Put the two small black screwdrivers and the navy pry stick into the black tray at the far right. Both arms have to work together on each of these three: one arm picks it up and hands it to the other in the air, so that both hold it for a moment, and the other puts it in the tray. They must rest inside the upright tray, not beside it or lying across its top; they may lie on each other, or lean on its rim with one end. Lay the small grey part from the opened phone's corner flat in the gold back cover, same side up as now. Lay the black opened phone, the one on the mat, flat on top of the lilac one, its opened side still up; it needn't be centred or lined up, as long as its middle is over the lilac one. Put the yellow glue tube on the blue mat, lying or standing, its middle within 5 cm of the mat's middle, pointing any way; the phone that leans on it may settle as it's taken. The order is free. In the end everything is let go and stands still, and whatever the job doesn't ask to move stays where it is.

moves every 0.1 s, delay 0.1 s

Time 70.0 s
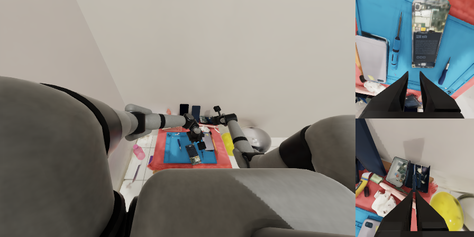C545 R574652399481575564596501527005e571591286 L528653347500600500404500471025e462556305

L499501500
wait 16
L500505501500498500500
L500507501501497500500
L501508501501496500500
L503509499500496499500
L503510499500496499500
L503508500500496499500
L504507501500497499500
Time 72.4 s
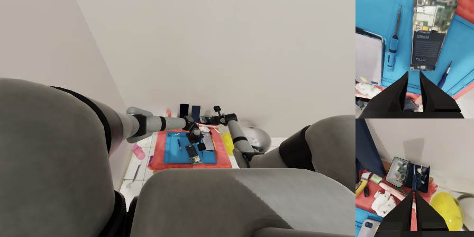C545 R574652399482575564596501527005e571591286 L527657347499600501406499465026e463558305

L504508502500497499500
L504508501500497499500
L503507500
L503507500
L503506501
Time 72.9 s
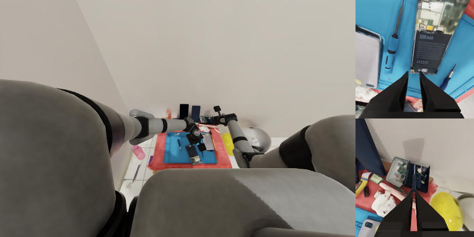C545 R574652399482575564596501527005e571591286 L527660347498600500408499461025e465560304

L504505500
L504503500
L504502500
L503502500
L503503500
